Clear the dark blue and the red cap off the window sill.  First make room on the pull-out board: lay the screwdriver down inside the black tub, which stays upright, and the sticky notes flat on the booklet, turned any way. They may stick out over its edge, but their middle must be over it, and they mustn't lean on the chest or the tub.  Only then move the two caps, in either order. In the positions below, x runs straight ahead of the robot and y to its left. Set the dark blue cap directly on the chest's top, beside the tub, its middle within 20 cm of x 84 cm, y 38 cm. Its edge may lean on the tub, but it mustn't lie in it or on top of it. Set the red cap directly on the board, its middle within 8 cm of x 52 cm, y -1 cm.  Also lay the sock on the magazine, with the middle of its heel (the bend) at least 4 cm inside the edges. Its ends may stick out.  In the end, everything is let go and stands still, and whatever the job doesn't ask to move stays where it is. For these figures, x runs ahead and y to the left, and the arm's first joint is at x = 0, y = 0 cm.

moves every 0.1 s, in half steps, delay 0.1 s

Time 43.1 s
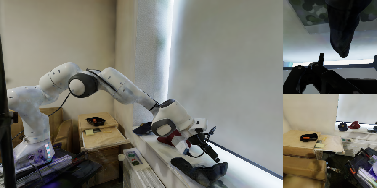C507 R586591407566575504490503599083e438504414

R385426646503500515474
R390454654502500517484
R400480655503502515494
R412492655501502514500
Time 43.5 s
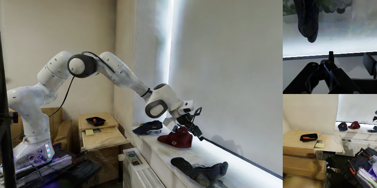C507 R576578430562578507486502599055e432486424

R420500652502502513500
R427500652502502513500
R433500650502500513500
R437498648500500512500
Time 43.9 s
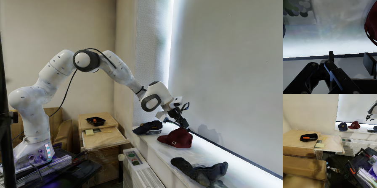C507 R569578456559580509483502598055e428481438

R439498636499500513500
R441498623499502513500
R450498591499502513500
R462496563500504512500
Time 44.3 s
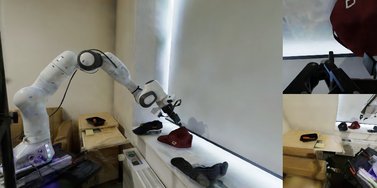C507 R563578480557582511479502598055e425480450

R474496526499504511500
R481496501500506509500
R486496488500506509500
R487496486500506509500
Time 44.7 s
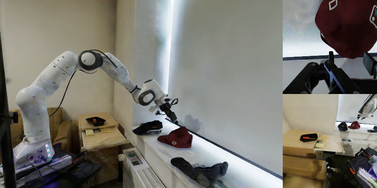C507 R560578487556582511479502598055e424480454

R487496490500506509500
R485496494501504507500
R488494498500504504500
R489496499
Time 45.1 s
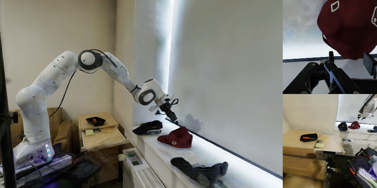C507 R560578486554583510480501598055e423480454

R489498499
R491502500
R492504498
R495504497
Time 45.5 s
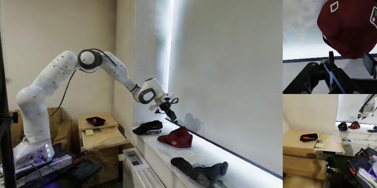C507 R559577486553584509481501598055e423479454

R495502497
hold
hold
hold
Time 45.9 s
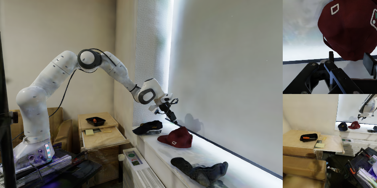C507 R559578486553584509482501598055e423479454

hold
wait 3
R520508514501500503500
R535514527
R559528543501500507500
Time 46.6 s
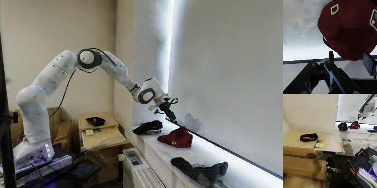C507 R558578486553584509481501598055e423479454

R580540557501500510500
R591558559502500508500
R597572555503500506500
R590582544504500505500
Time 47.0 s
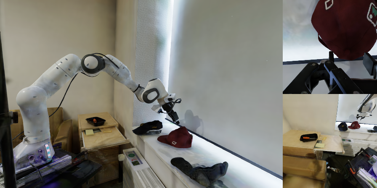C507 R564581491550587508481502598055e427487456

R582586533505500503500
R568574522506500501500
R556560518508502502500
R544542516508502502500
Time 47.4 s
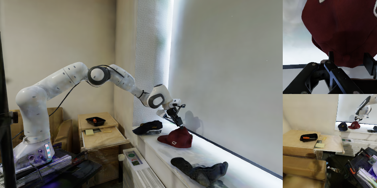C507 R573591495549587507480503598055e433502458

R535528515508502502500
R527518513508500502500
R519516511508500502500
R514514508508500502500
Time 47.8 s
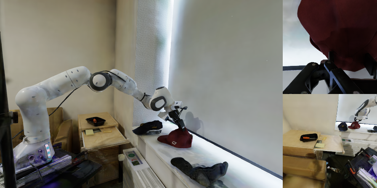C507 R576594496549587507481503598055e435509458

R512514507507502504500
R510514506507502504500
R509514508507502504500
R512510507508500502460
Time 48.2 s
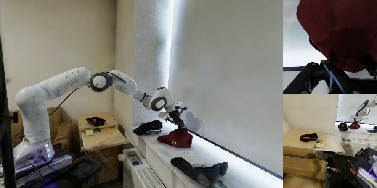C507 R576595496548587507481502598055e436511458

R514500508507500499460
R514490508504498498460
R506492506501498498460
R503494506500496500466
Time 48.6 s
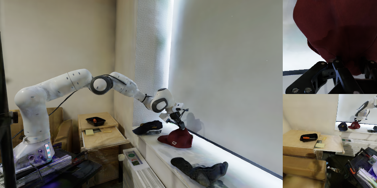C507 R578597496548587509482499598029e437514457

R499496506500496500476
R498496503500496500483
R498496503500498500483
R498496503500498500483
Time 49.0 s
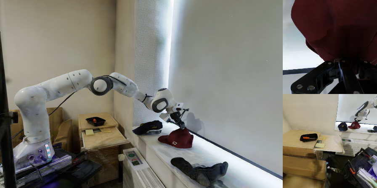C507 R578596496548587510481499598017e437515457

R497496501
R497496501
R498496499
R498496499
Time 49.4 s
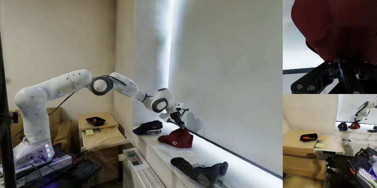C507 R578596497548587510481499598017e437514457

R498496499
R498496499
R498496499
R498496499
R498468499
R498442499
R476398502500496500490
R451366505498492503490
R402372511497484505490
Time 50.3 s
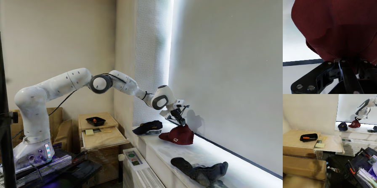C507 R579588498550586512480499598017e436509456

R357388517496476507490
R313430520495470509490
R279472517494466510490
R249528509492464514490
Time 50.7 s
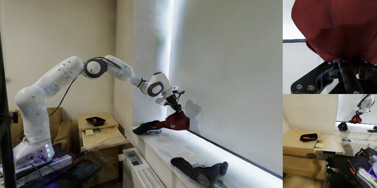C507 R569563505551584519467499595018e427487455

R226578496489464519490
R215610492485464522490
R216616490486466520490
R230596498488466514490
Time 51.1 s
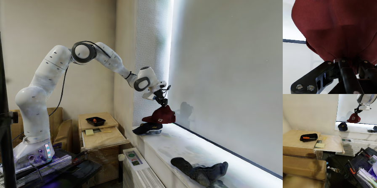C507 R541561513544586527449499586018e413468452

R258552509492468507490
R289514523496470500490
R307494533498470496490
R318494541499472495490
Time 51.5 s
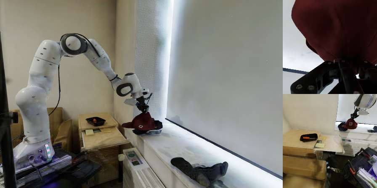C507 R505574518533590530435499576018e400457449

R324500547500474496490
R330508555500476496490
R336512561500476496490
R342518567500478496490
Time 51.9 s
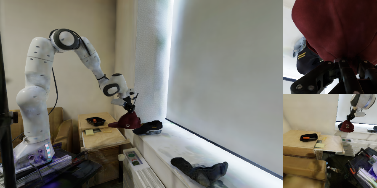C507 R477576528527590534423498564018e390452448

R348520572501480494490
R353524580503482495490
R357526586503484495490
R369534584502486497490
